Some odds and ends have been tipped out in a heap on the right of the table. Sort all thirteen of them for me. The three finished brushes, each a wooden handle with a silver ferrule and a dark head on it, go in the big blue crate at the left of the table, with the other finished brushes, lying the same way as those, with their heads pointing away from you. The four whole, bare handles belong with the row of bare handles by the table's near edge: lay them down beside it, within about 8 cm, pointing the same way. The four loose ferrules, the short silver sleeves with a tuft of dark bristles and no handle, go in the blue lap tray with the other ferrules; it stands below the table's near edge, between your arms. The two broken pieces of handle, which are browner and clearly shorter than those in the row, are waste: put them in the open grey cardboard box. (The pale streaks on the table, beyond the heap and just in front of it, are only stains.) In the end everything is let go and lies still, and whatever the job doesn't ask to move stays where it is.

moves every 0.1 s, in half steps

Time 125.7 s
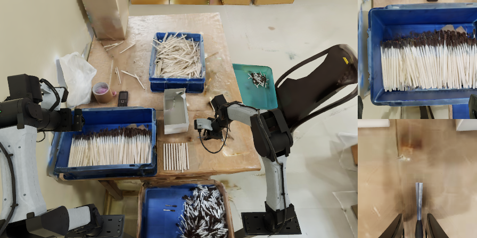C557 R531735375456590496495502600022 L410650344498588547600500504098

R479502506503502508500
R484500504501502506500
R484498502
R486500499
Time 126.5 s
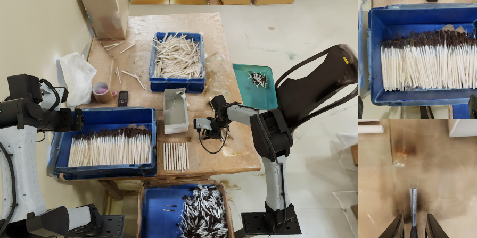C557 R530735376454589498496500600022 L410650344498588547600500504098

R490500497
R496502498
hold
hold
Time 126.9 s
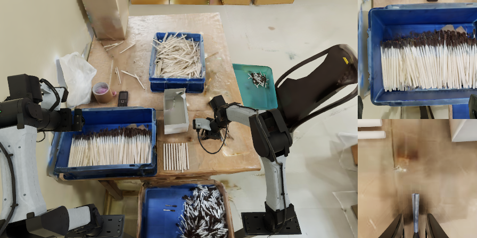C557 R529735375453588497496501600022 L410650344498588547600500504098

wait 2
R500500500500500500495
R500500500500500500495
R500500500500500500494
R500500500500500500494
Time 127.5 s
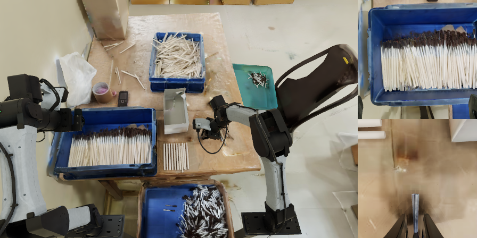C557 R529735376453588497496501600015 L410650344498588547600500504098

R500500500500500500494
R500500500500500500495
R500500500500500500495
R500500500500500500495
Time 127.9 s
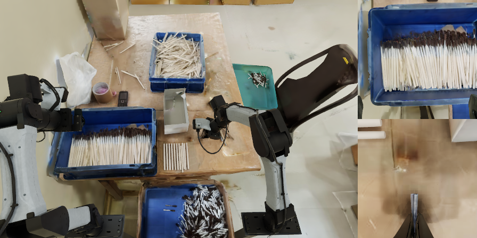C557 R529735376453588497496501600004 L410650344498588547600500504098

R500500500500500500495
hold
R500490500
R500480500
R500452500500500500507
R500424502
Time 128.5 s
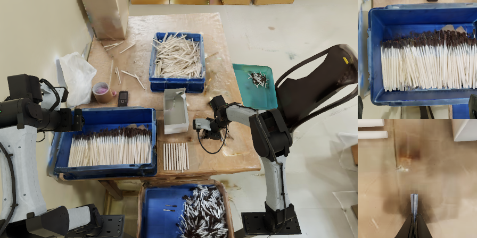C557 R529735375453588495496503600003 L410650344498588547600500504098

R495392489
R486364481506500503500
R483378470508500503500
R481410464508500503500
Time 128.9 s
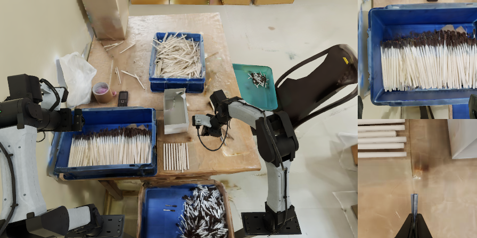C557 R527721372453588496495502600003 L410650344498588547600500504098

R491450473
R502476480
R504480496
R504476500
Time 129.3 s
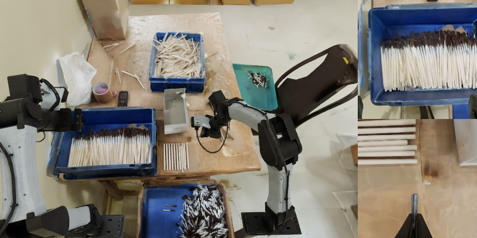C557 R526720368453588495495503600003 L410650344498588547600500504098

R504476502
R504476502
R502476502
R502478502
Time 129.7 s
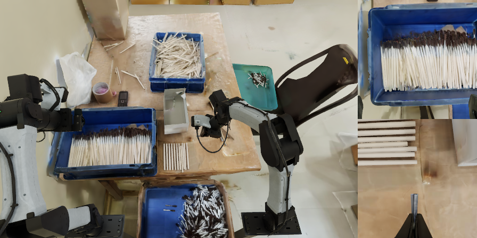C557 R526718368452588496496502600003 L410650344498588547600500504098

R502486502
R504498500
R504504500
R502504502
R502504502
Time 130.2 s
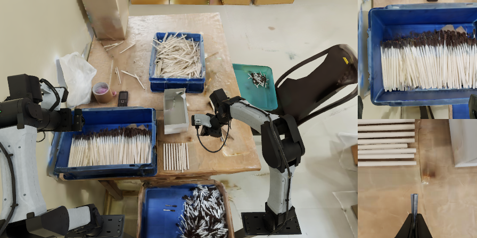C557 R526716368452588497496501600003 L410650344498588547600500504098

hold
hold
hold
R495504485
R491504471500500498500
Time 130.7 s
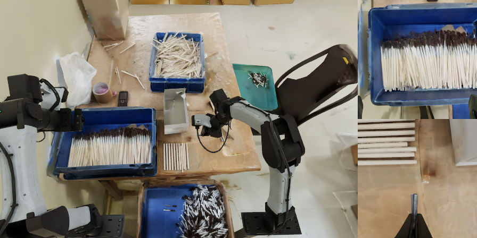C557 R527717367453588496496502600003 L410650344498588547600500504098

R477504429501502494500
R459496400503504492500
R446490374505506490500
R442490370509510491500
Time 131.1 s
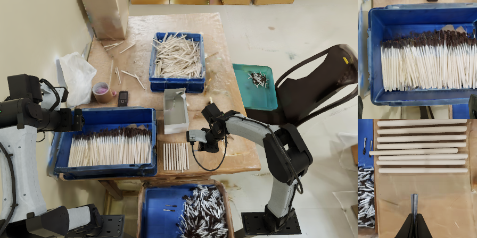C557 R521718347459591493494505600003 L410650344498588547600500504098

R444498370509514491500
R446504370507518491500
R444520376507520491500
R439532380507522491500
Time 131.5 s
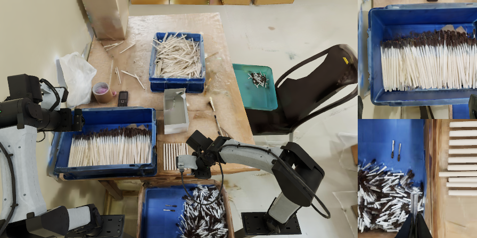C557 R513720321467594494494504600003 L410650344498588547600500504098

R438560392507522493500
R435578403507524495500
R435610427506524497500
R433636443504522496500
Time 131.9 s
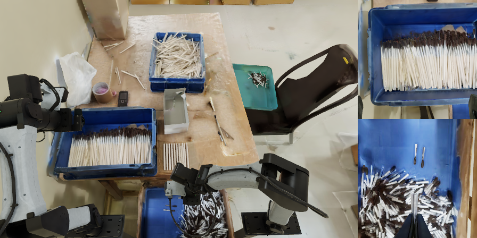C557 R505733301474596497498503600003 L410650344498588547600500504098

R435652466506520501500
R434656480506516505500
R429646491507512511500
R420636496507510515500
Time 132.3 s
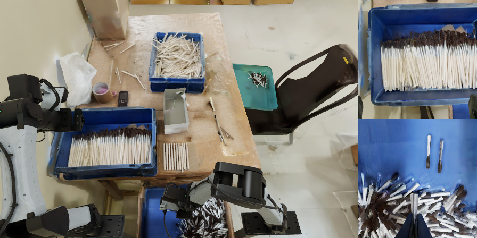C557 R502760295481598497504504600003 L410650344498588547600500504098

R418614498508508517500
R424602497506506517500
R440582498507504515500
R454572498505502511500
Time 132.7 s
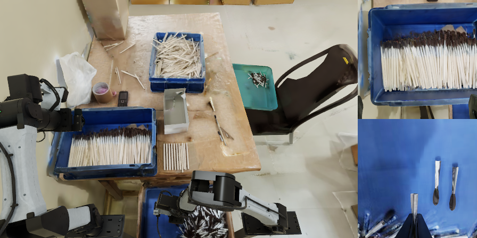C557 R493776294477597499506502600003 L410650344498588547600500504098

R468552499503502508500
R474540500503502506500
R482526500504502504500
R488518501
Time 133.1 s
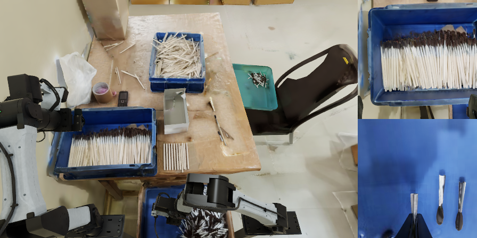C557 R490780293476597500507502600003 L410650344498588547600500504098

R492516501
R496516500
R496516502
R496516500502500502508
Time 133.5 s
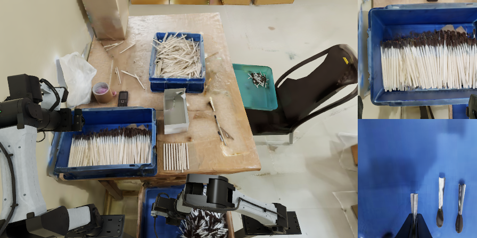C557 R490781294475597501507501600003 L410650344498588547600500504098

R496514500
R498508500
R496502500
R496500502
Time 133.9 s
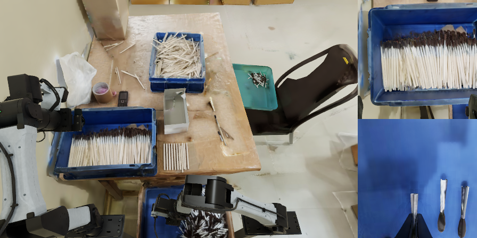C557 R490782293475597501507501600004 L410650344498588547600500504098

R498498502500500500516
R502500500500500500516
R504500500500500500509
hold
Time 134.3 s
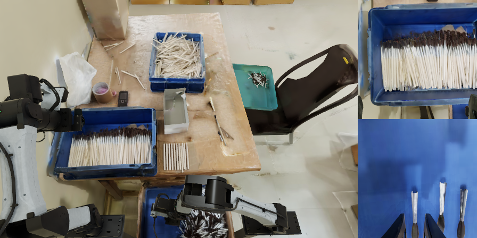C557 R489782294474596501507501600019 L410650344498588547600500504098

R504500498
R506500499
R506500501
R506502499
hold
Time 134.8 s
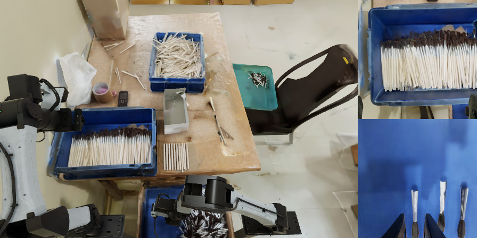C557 R490782293474597501507501600019 L410650344498588547600500504098

hold
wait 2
R504482502
R508466505
R517420512500504498500
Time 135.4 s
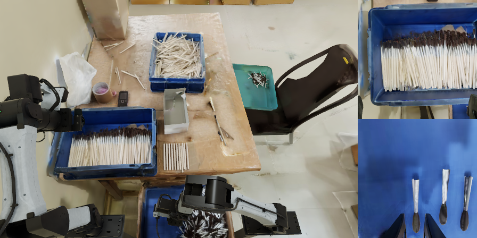C557 R493782293477597501507501600019 L410650344498588547600500504098

R514370521500506502500
R511326529499508506500
R519312536499510506500
R541320536498510500500
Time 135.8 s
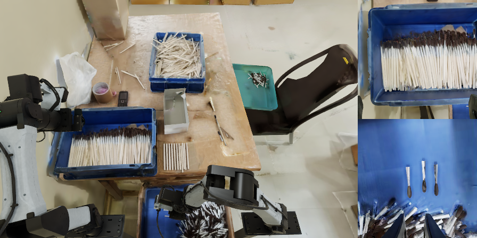C557 R494757297472596503512500599019 L410650344498588547600500504098

R561332534497510492500
R580350546495512485500
R593360557494514483500
R607382579492518483500
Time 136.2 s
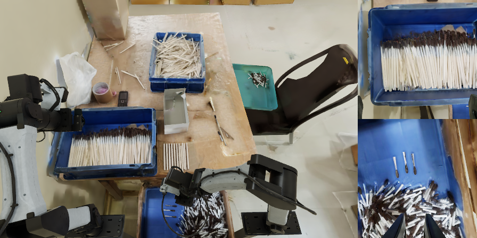C557 R504732307474596506521500598019 L410650344498588547600500504098

R610394593489520485500
R606418609489522487500
R603436616489522489500
R601456620491522491500
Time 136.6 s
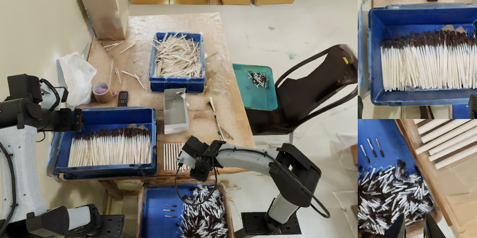C557 R520722328481598507540501592019 L410650344498588547600500504098

R597466622491522493500
R592476625493520493500
R588486627491520493500
R588488627493520493500
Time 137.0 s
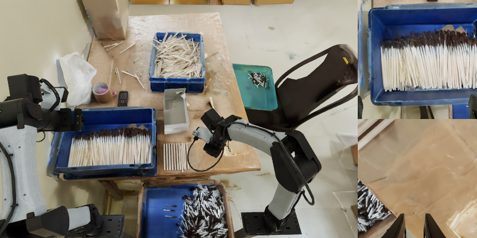C557 R536719352486599508556501583019 L410650344498588547600500504098

R590486627493522493500
R585484619494522495500
R582486612495520493500
R570488587493516493500
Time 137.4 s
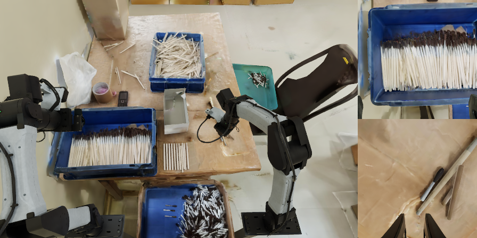C557 R550718375490599510569500573019 L410650344498588547600500504098

R558490570492514495500
R542490540492508495500
R530492523492504497500
R518492506494500497500
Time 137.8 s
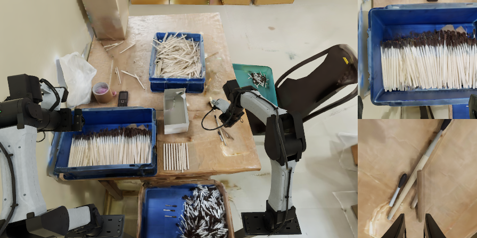C557 R556718383492599510573499568019 L410650344498588547600500504098

R510494499
R508494497
R506494499
R506494499
